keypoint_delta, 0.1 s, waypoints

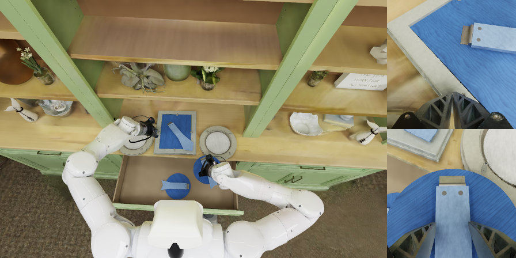R 95 1098 311, -16 91 38, 92 0 38, 39. L -225 1124 568, 37 84 40, 74 0 -68, 0. Camera 1353, 1 89 46, 100 -1 0

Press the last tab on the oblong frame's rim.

R528490576533500523515500493 L511502478498500500498500500
